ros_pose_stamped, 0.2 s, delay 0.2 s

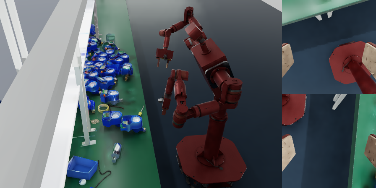R 395 -426 204, 20 42 -88, 96 9 26, 74. L 490 195 209, 13 -4 -99, -26 -96 1, 74. Base. Head 0 46. Camera 793 1583 1301, -9 -82 -56, -99 10 0
right_pose: {position: {x: 0.3947, y: -0.4256, z: 0.2039}, orientation: {x: -0.631, y: -0.737, z: -0.234, w: 0.063}}
right_gripper: {position: 0.0740}
left_pose: {position: {x: 0.4898, y: 0.1955, z: 0.2092}, orientation: {x: 0.989, y: -0.132, z: 0.067, w: 0.012}}
left_gripper: {position: 0.0738}
base: {forward: 0.0000, left: 0.0000, turn_left: 0.000}
head: {pan: 0.001, tilt: 0.800}

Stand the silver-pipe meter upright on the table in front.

right_pose: {position: {x: 0.3947, y: -0.4256, z: 0.2038}, orientation: {x: -0.632, y: -0.737, z: -0.233, w: 0.064}}
left_pose: {position: {x: 0.4898, y: 0.1954, z: 0.2093}, orientation: {x: 0.989, y: -0.132, z: 0.067, w: 0.012}}
base: {forward: 0.0201, left: -0.0046, turn_left: 0.000}
head: {pan: 0.000, tilt: 0.798}
